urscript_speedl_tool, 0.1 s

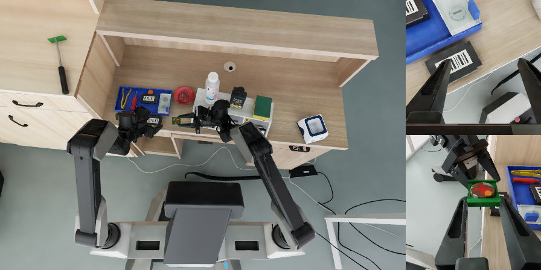R -80 882 371, -100 3 -3, -3 -1 100, 30. L -200 937 387, 47 62 63, 84 -8 -54, 70. Camera 1018, 1 94 33, 100 -1 0

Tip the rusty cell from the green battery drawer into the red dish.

speedl(in_tool([0.000, 0.000, 0.000, 0.00, 0.00, 0.00]), a=5) # right
rq_move(255) # right
speedl(in_tool([0.033, 0.038, -0.025, -0.56, 0.14, 0.37]), a=5) # left
rq_move(102) # left
